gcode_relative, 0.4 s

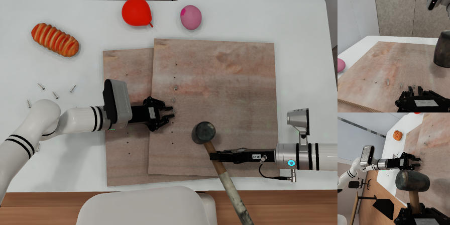R 207 -151 121, 5 89 -45, 23 -45 -87, 24. L 331 -41 48, 17 -84 -52, -98 -20 0, 17. Camera 144 -11 881, 22 -3 -98, -2 -100 3

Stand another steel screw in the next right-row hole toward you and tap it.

T1 G91 G1 X0.0 Y0.0 Z0.0 A0.0 B0.0 C0.0 S0.0
T2 G91 G1 X-1.9 Y24.6 Z15.7 A1.5 B-1.2 C-0.3 S17.5
